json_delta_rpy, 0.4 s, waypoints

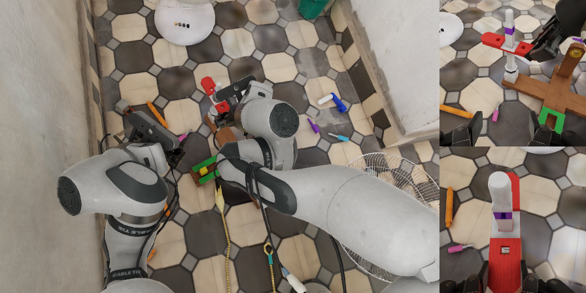R 646 -47 193, 47 15 -87, 31 -95 1, 40. L 563 133 271, 45 -51 -73, -75 -66 0, 60. Camera 308 115 1003, 27 -14 -95, -21 -97 8

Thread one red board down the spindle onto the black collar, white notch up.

{"right": {"position": {"x": 0.7, "y": 0.7, "z": -11.8}, "rotation": {"roll": 0.1, "pitch": 0.0, "yaw": 0.0}, "grip": 0.01}}
